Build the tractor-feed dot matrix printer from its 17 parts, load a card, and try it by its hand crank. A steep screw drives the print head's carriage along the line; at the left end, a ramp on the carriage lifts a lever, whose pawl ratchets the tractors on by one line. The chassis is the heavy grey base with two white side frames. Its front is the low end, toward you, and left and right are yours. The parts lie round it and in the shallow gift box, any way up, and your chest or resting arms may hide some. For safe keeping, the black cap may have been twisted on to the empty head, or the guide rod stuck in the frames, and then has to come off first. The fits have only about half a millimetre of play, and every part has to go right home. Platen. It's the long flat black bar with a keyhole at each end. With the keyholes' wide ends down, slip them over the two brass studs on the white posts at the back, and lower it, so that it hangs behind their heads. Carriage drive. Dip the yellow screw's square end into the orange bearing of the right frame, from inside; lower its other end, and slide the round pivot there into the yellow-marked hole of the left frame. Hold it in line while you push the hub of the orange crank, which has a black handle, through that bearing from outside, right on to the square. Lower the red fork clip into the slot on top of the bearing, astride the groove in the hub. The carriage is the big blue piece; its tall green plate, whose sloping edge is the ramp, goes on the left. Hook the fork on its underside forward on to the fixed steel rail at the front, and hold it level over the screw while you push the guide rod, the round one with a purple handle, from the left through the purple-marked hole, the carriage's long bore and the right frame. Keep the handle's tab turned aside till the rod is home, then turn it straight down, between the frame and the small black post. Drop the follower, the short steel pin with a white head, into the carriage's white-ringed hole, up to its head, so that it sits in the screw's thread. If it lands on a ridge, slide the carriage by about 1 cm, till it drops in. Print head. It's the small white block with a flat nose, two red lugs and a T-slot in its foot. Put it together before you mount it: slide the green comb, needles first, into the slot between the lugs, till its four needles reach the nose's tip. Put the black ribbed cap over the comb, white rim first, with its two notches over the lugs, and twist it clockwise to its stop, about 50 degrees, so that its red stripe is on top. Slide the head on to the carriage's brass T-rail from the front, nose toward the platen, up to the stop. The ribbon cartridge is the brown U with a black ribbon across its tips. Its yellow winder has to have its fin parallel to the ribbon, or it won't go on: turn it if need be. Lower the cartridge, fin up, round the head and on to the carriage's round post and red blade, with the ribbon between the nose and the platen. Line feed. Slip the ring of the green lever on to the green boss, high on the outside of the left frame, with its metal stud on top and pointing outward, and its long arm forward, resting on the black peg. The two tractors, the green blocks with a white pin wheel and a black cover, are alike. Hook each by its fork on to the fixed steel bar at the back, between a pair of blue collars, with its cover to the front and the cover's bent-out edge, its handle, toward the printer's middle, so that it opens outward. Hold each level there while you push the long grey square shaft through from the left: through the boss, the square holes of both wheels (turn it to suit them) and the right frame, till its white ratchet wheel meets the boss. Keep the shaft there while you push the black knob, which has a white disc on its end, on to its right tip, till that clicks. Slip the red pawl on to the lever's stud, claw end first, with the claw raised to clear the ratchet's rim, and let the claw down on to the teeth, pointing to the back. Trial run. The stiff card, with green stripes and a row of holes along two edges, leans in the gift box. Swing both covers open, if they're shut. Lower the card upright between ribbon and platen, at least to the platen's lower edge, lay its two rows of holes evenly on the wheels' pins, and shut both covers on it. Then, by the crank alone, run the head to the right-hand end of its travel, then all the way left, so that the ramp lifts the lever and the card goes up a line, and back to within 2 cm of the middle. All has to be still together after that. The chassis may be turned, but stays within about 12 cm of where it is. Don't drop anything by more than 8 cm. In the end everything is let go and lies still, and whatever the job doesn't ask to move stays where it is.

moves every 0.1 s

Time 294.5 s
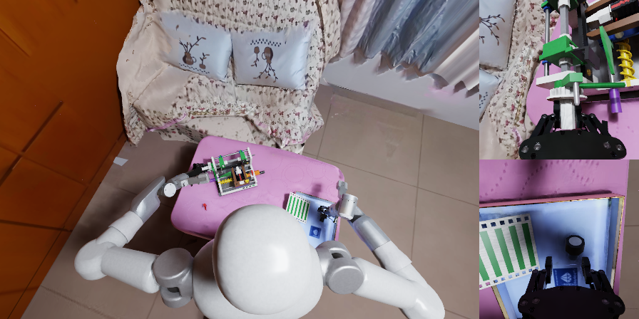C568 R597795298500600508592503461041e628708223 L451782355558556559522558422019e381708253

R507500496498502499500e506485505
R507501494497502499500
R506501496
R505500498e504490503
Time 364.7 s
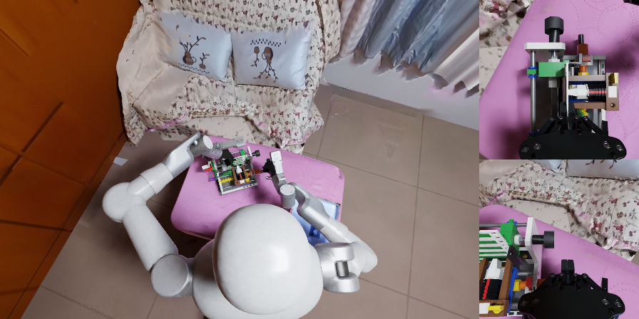C568 R526769359479552583597499525000e602744256 L486771360548587514527500404002e405691293

R475507497501499501500
R471509498502499501500
R463512495
R476507497501499501500e481510499
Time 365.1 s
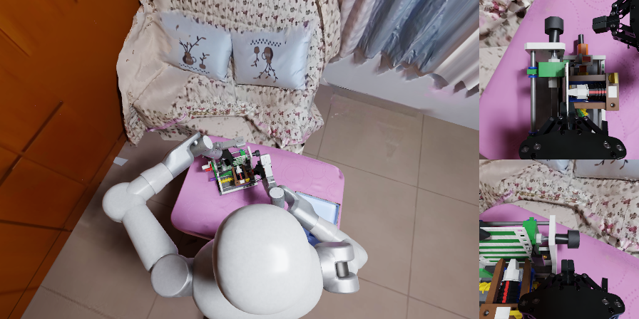C568 R515773358478551583597500526000e595748258 L486771360548587514527500404002e405691293

R483507502e485507500
R487513506
R488514508
R492512509
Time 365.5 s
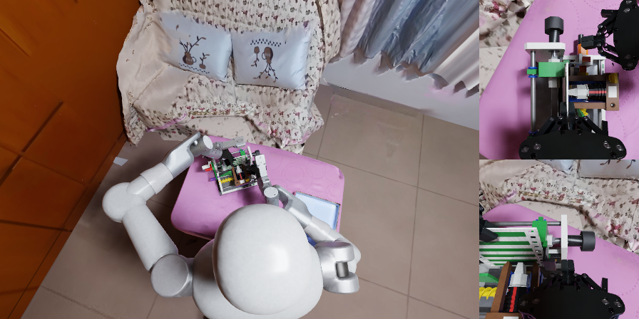C568 R511778360477550583596500526000e590750259 L486771360548587514527500404002e405691293

R492508507
R489506503
R485502498
R483500494
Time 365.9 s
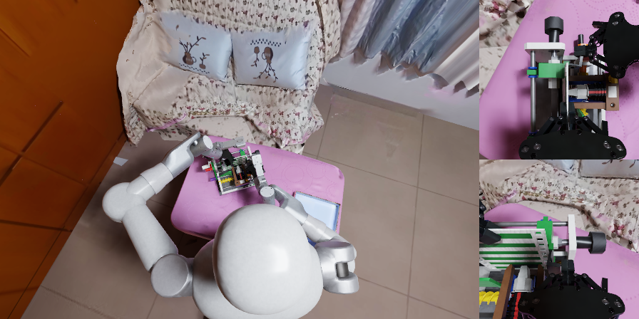C568 R507780361477550584597500526000e586751260 L486771360548587514527500404002e405691293

R481499495
R481500498
R486500502
R489500503
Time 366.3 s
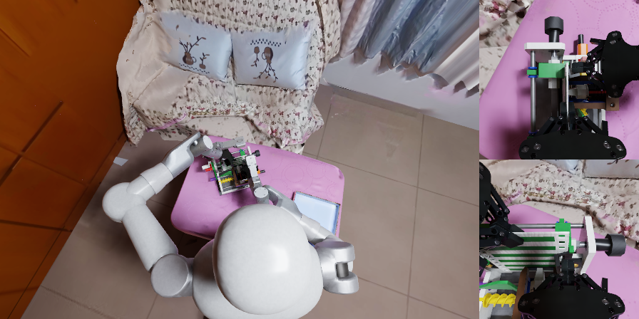C568 R501780361477550583596500526000e582753261 L486771360548587514527500404002e405691293

R498498500
R505496496
R509489490
R512483486
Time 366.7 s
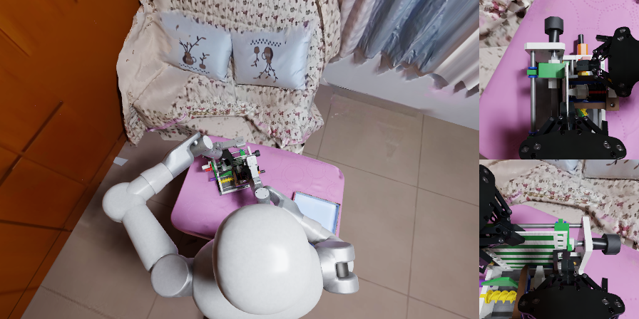C568 R502776358477550583596500527000e583753260 L486771360548587514527500404002e405691293

R493486485499499504500
R475493486498499507500
R467496486498499508500e476508491
R466499487497500508500e474508491
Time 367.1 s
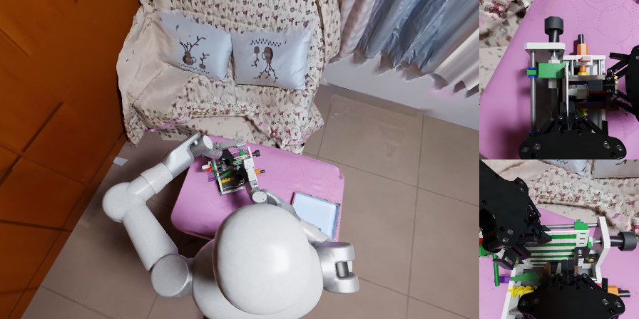C568 R494773353472549582596509527000e579754257 L486771360548587514527500404002e405691293

R465501488497500508500
R463500489497500508500
R475500492498500505500
R476499490498500505500
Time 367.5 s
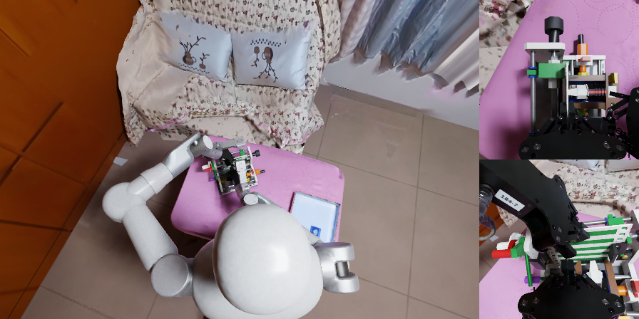C568 R482773349467549581594519527000e570756256 L486771360548587514527500404002e405691293

R471499487498500507500
R464499483497499508500
R477500488498500505500
R476503495498500506500
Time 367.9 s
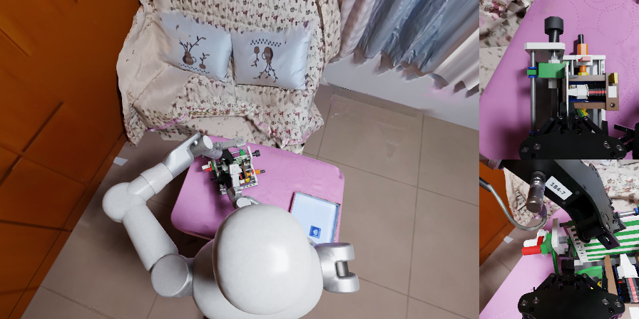C568 R471773345463548579592528526000e563757255 L486771360548587514527500404002e405691293

R469508500498501507500e484498511
R473506500498500505500e487497515
R487506506
R496509510
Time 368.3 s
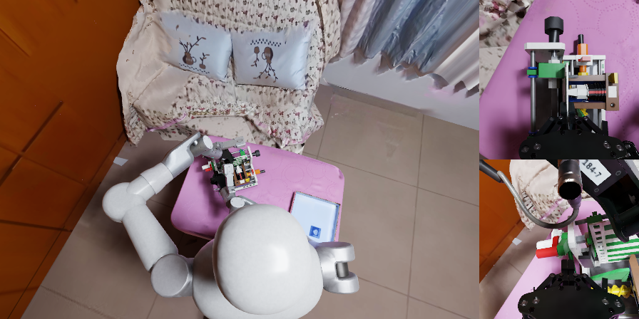C568 R463776346460547579591534525000e560756258 L486771360548587514527500404002e405691293

R498511510
R500510510e504497514
R506506508e511497513
R514502506
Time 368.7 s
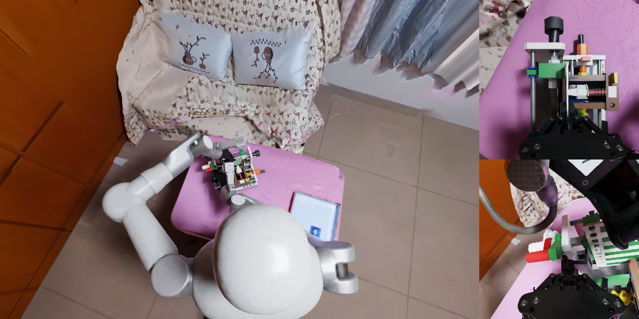C568 R464780349460547578591534525000e561755262 L486771360548587514527500404002e405691293

R518500504
R519499504
R517500507
R513500509
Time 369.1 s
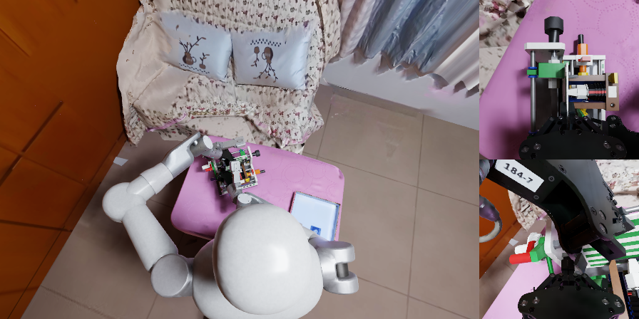C568 R470780351460547579591534525000e567755262 L486771360548587514527500404002e405691293

R508500509e509497509
R505499507e507497510
R500496499
R497494493
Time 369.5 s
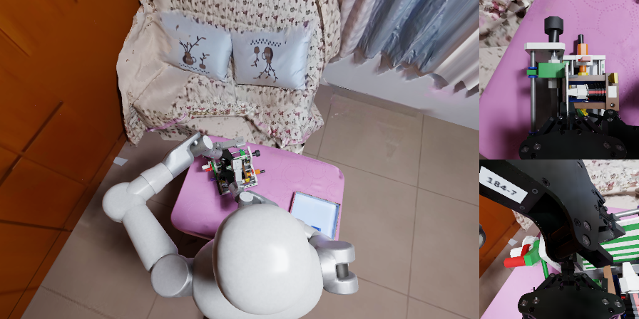C568 R472779352460547579591534525000e569754264 L486771360548587514527500404002e405691293

R497495493
R496490489
R497484485
R496487488
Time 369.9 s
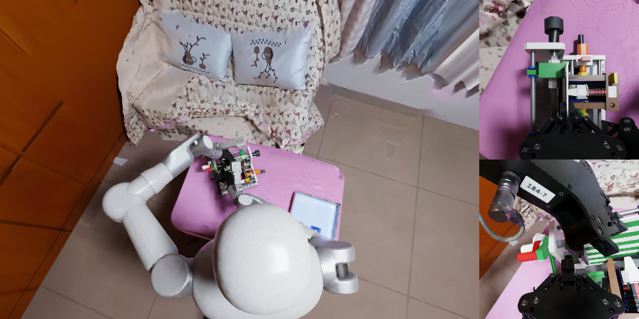C568 R471775348461547579591534525000e568755263 L486771360548587514527500404002e405691293

R498495495
hold
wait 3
L500500500500500500514
L500500500500500500508
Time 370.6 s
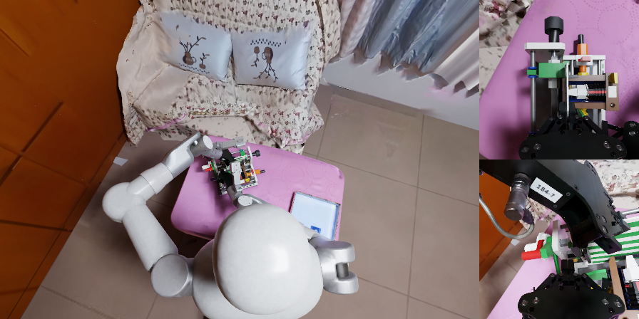C568 R470774347460547579591534525000e569755262 L486771360548587514527500404007e405691293

L500500500500500500506
hold
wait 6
R499501498501496500532 L500494500
R499502495502492499532 L500487500
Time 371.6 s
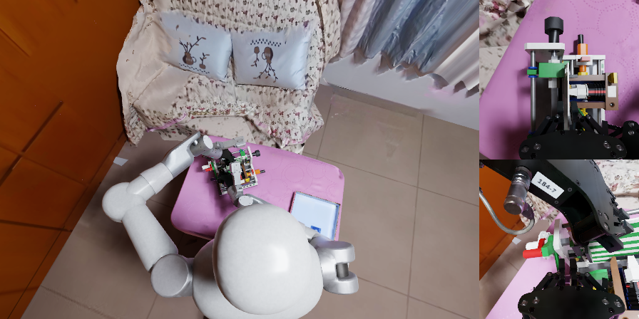C568 R470774346457547578590533529016e570754263 L486769360548587514527500404010e404691293

R499503492504487496525 L498477501501499500500
R497502490505484495507 L496470501501497499500
R497502490506483495500 L488477501503492497540
R496502490506483495500 L481487501505488495540
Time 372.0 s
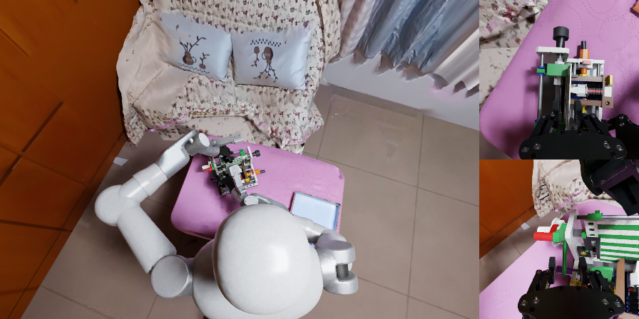C568 R468776342444545569582525551032e579751267 L483760361549585521535503406030e400689289

R498502493506484494500 L474498497504485494540
R500501497507484493500 L473502496504484494529
R506500501507484493500 L472504495505484494518
R511500503506484493500 L473504494505484494508e478518465
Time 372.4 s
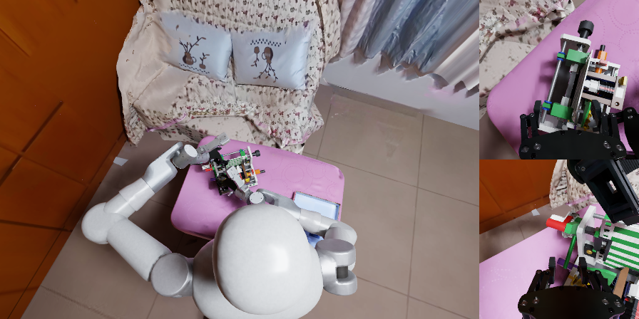C568 R469777340433546558570513571032e588746273 L473759361549578539556506417068e389693277

R519500506505484492500 L473504493504483494500e481517465
R524499508504484491500 L475504493504483494500
R531499511504484491500 L475505493504483495500
R534498512504484491500 L475506493504483495500
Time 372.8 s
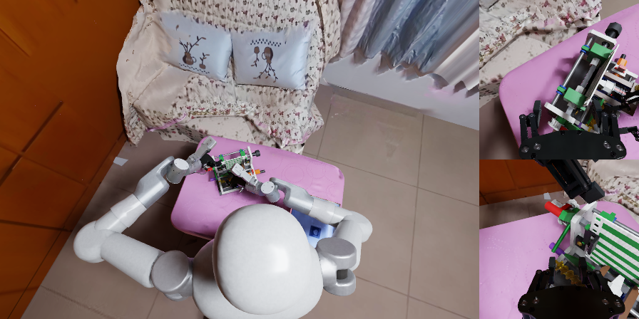C568 R478777341426552542551502586032e599736280 L463759360543570556575507434069e383698265

R537500514503485490500 L477506493503484496500
R537500515502486491500e521473509 L479507493503484497500
R526499512501491494500e513484504 L487505495502490498500
R527500512500492494500 L488506494501490498500
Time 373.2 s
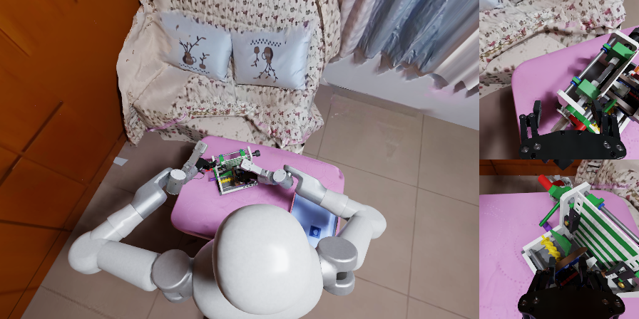C568 R491778344425560529534497594032e607726283 L455761359534566567587506450069e380699258

R530502510500488493500 L483503496503486497500
R527502513501492494500 L488504494502490497500
R525505512501491494500 L487505493502490498500
R529509510500487493500 L484504494503486498500
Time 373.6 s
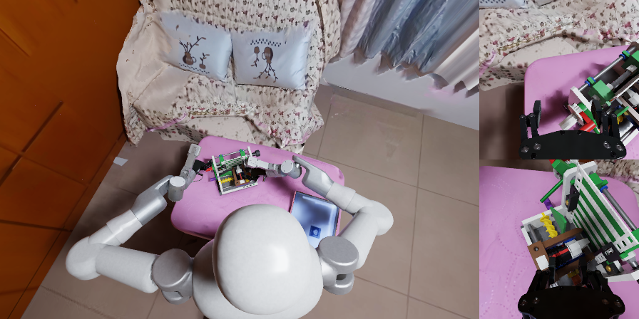C568 R502780347427567517518495598032e609720286 L449761358523561576594505467069e379699254

R526507513500492494500 L488505493501489498500
R523510514500492493500 L489505492500490498500
R524516511499488492500 L484502493502487498500
R520512512500491494500 L489503494502490498500
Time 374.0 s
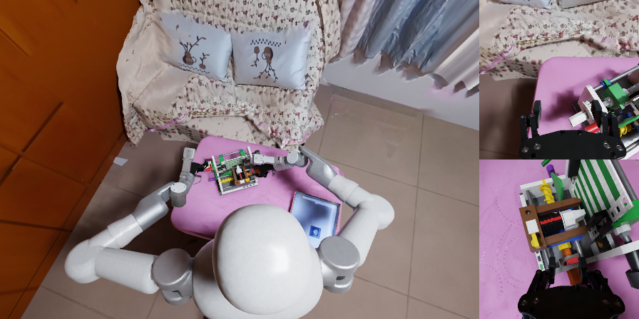C568 R511785350432573507504495600032e609716290 L444761357513559580598503482069e379700252

R519513512500491493500 L492504493500492498500
R521517511499488492500 L492503494500492499500
R516514511500491494500 L494502496501494499500
R513511510500493494500 L499502497
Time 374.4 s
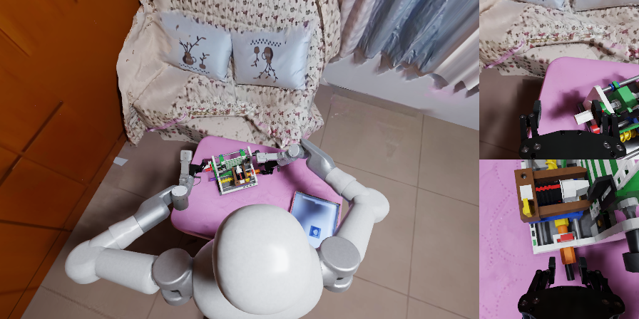C568 R520792354440580497489496599032e604714295 L440761355505557582600501493069e379700252

R512511507499492494500 L500503497
R510509508500493495500 L500502498
R508508507500495496500 L500502499
R506506505500496497500 L500502499
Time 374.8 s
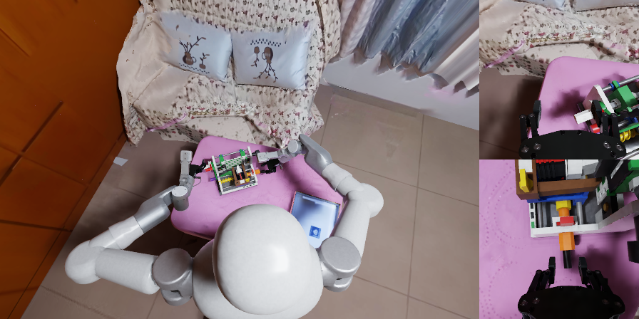C568 R524796357447584491480498598032e599713299 L440761355505557582600501494069e379701252

R505504504500496498500 L500502499
R505503503500496498500 L500502499
R504504504500497498500 L500502499
R504504503500497498500
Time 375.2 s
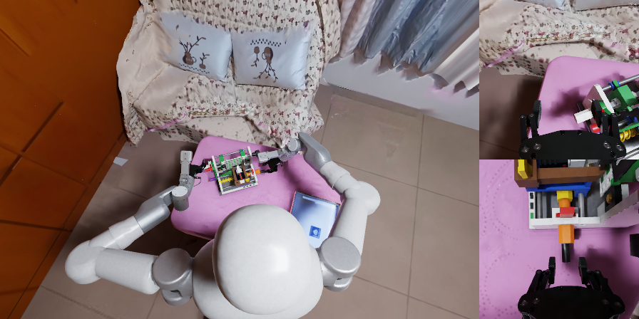C568 R526798358450586489476499597032e597713301 L440762355505557582600501493069e379701252

R504504503500497497500
R503502502500497498500
hold
hold
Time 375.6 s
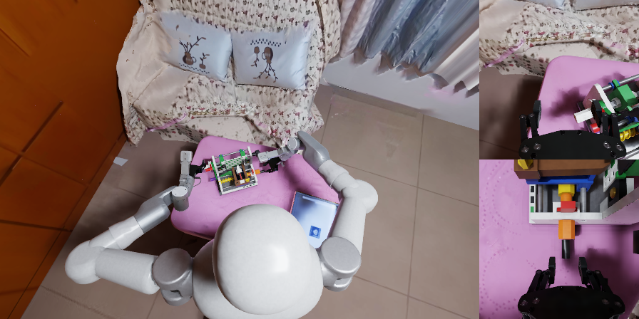C568 R528799358452587487473499596032e595713302 L440762355505557582600501493069e379701251

hold
hold
R497507500
R494515499499500500500
R492519497499501500492
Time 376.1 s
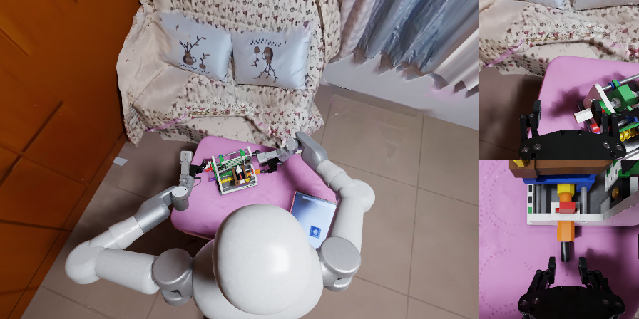C568 R527801359452587487473499596032e593714302 L440762355505557582600501493069e379701251

R494517497499501500492
R496513497500500500495
R496511498
R497509498
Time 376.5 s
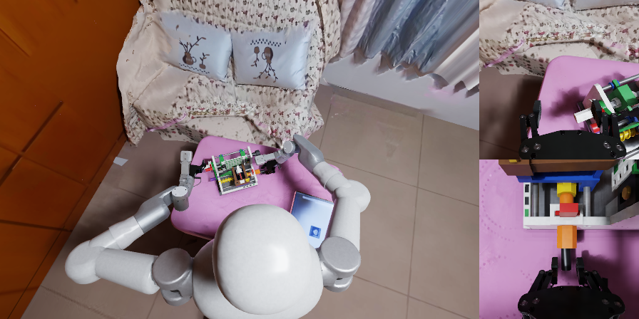C568 R524807358452587487473500596025e590716302 L440762355505557582600501493069e379701251

R497508499
R497507499
R497507499
R498507499e495499503
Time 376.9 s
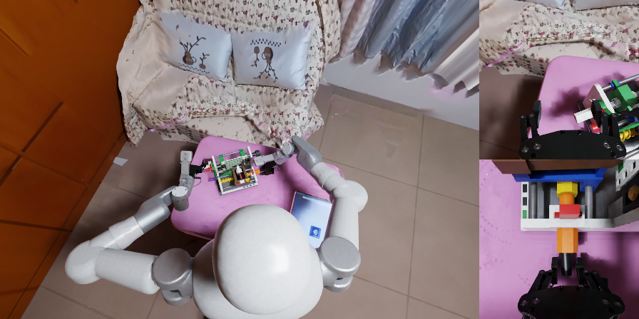C568 R523809358452587487473500596025e589717303 L440762355505557582600501493069e379701251

R499505499499500500476e496497503
R500501500500500500475
R499500501500500500486
R499500500500500500488
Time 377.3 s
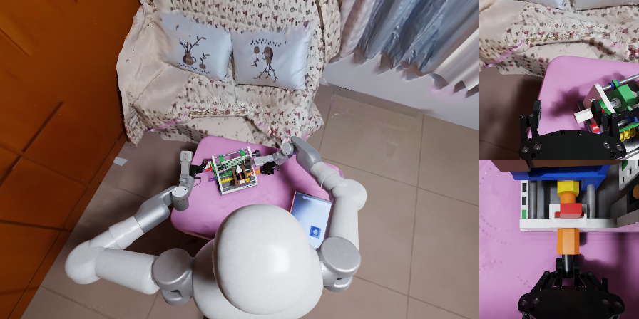C568 R523810357452587486473500596013e588717303 L440762355505557582600501493069e379701251

R499499500500500500488
R500499500500500500488
hold
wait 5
R498500504
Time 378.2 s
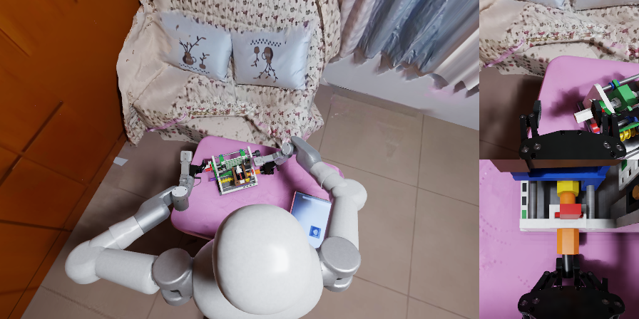C568 R523810357452587486473500596013e587717303 L440762355505557582600501493069e379701251

R497499507
R497499506
R498497506
R497495507
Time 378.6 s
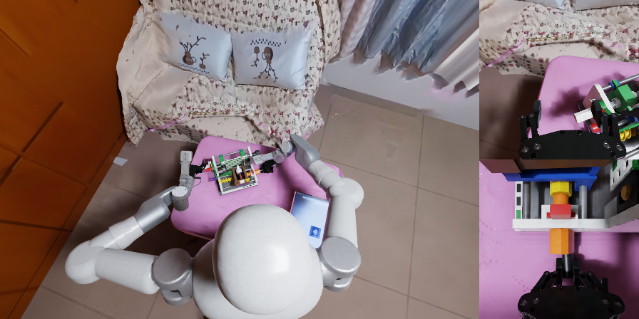C568 R523810359452587486473501596013e585717304 L440762355505557582600501493069e379701251

R497495507
R497494505
R498492505
R498492504
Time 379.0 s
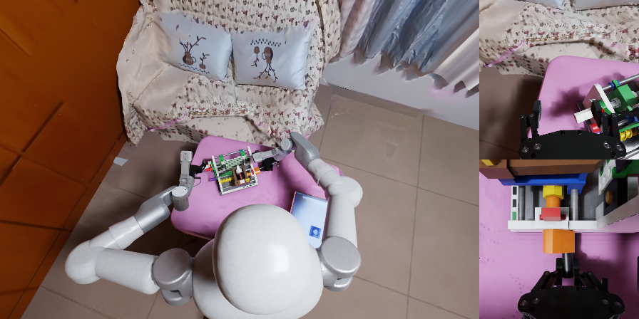C568 R522807362452587486473500596013e584715305 L440762355505557582600501493069e379701251

R499492502
R499491501
R499492501
R500492498e506491502
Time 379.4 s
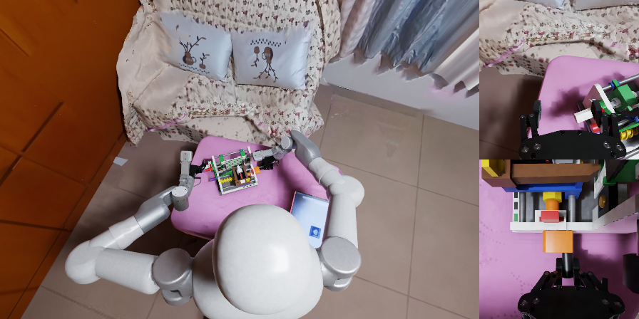C568 R522804362452587486473500596013e585714306 L440762355505557582600501493069e379701251

R500491497e509490501
R501493498
R501495496
R501494494
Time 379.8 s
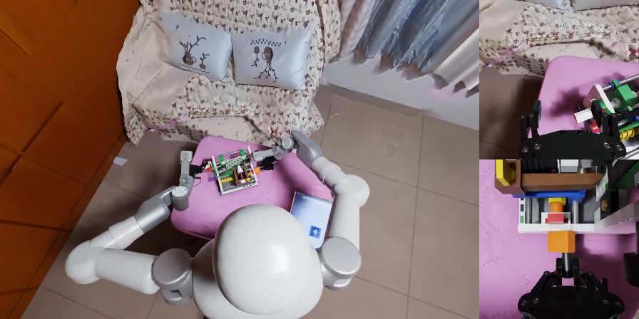C568 R522801360452587486473500596013e588711305 L440762355505557582600501493069e379701251

R501495495
R502497494
R502498492
R502499493
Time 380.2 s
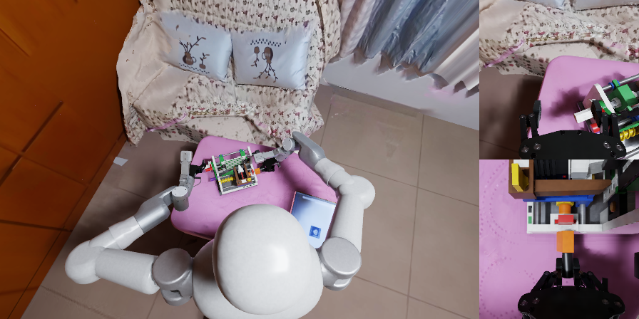C568 R523800357452587486473500596013e592710304 L440762355505557582600501493069e379701251

R502501493
R502502492
R502502493
R502504493e504496499
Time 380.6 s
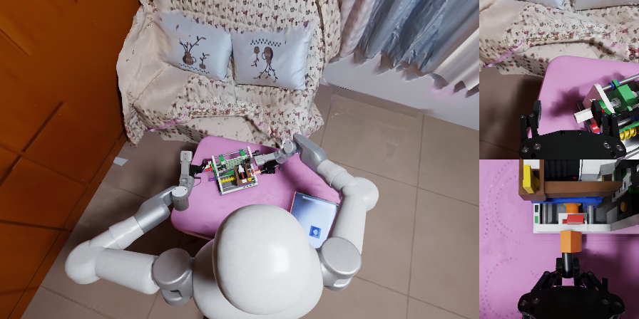C568 R524801355452587487473500596013e595710303 L440762355505557582600501493069e379701251

R501506493e504497499
R501505494
R501507495
R501510494
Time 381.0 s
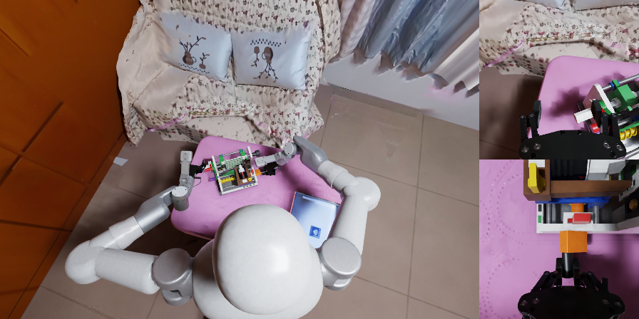C568 R524802353452587487473500596013e595710303 L440762355505557582600501493069e379701251

R501509495
R500509498
R500511500
R500510500
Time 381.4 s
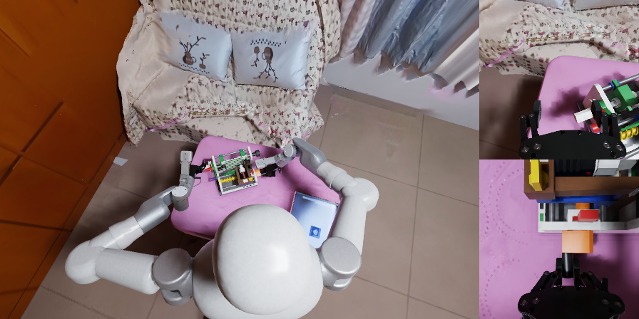C568 R525806352452587486473500596014e595711303 L440762355505557582600501493069e379701251

R499508502
R498509504
R498508504
R498506505
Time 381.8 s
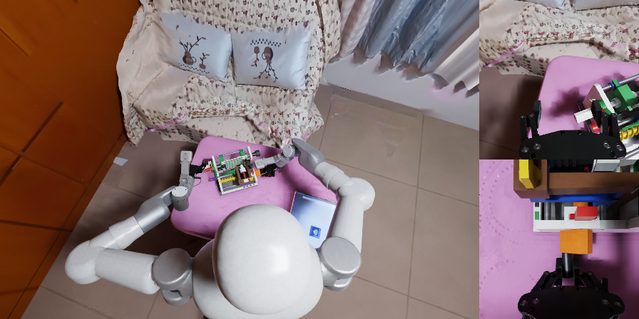C568 R524809354452587486473500596014e592713303 L440762355505557582600501493069e379701251

R498505506
R498504505
R498503505
R498502505
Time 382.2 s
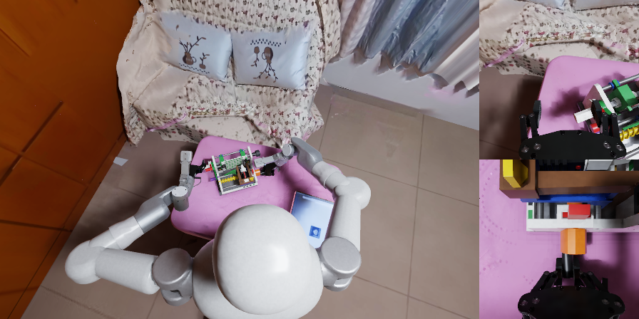C568 R524810356452587486473500596014e589714304 L440762355505557582600501493069e379701251

R498501505
R498501505
R498500504
R499500502
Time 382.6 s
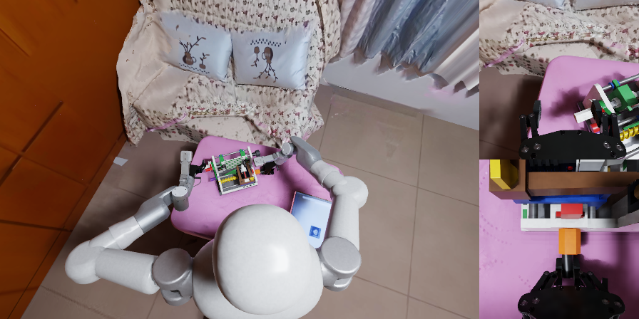C568 R523810357452587486473500596014e587714305 L440762355505557582600501493069e379701251

hold
hold
R498500502
R498500503
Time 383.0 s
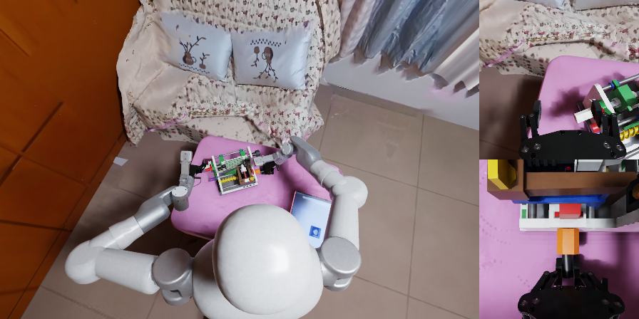C568 R523810357452587486473500596014e587714305 L440762355505557582600501493069e379701251

R498500503
R498499502
R500500498
R501500494
